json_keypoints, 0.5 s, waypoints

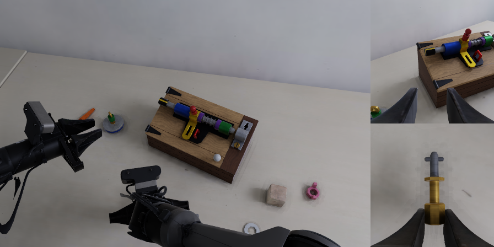R 225 65 46, 36 19 -91, 37 -93 -5, 18. L 334 216 175, 74 -62 -24, -64 -77 -1, 29. Camera 9 -63 697, 59 12 -80, 20 -98 0
{"right": {"points": [182.1, 41.2, 155.4, 218.3, 82.0, 46.9, 232.3, 47.2, 45.0]}, "left": {"points": [245.0, 291.3, 203.4, 318.5, 197.6, 174.5, 350.2, 235.3, 174.9]}}

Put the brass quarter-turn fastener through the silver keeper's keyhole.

{"right": {"points": [263.6, -52.3, 242.3, 283.5, 1.4, 136.3, 275.9, -15.2, 128.3]}, "left": {"points": [245.2, 291.3, 203.4, 318.4, 197.5, 174.4, 350.2, 235.1, 174.7]}}
